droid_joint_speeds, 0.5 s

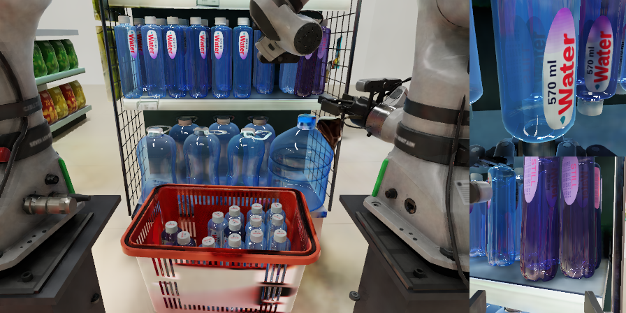R joints 75 -66 -132 -157 99 128 149, 442 -311 559, 91 39 11, 39 -92 0, 89. L joints -19 38 -40 -108 132 88 46, 614 -135 764, 98 14 12, -14 99 0, 30. Camera -424 -1 735, 92 -3 -39, -3 -100 1

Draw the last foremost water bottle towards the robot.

[0.00, 0.00, 0.00, 0.00, 0.00, 0.00, 0.00, 0.00, 0.01, 0.00, -0.01, 0.00, 0.00, 0.00, 0.01, 1.00]
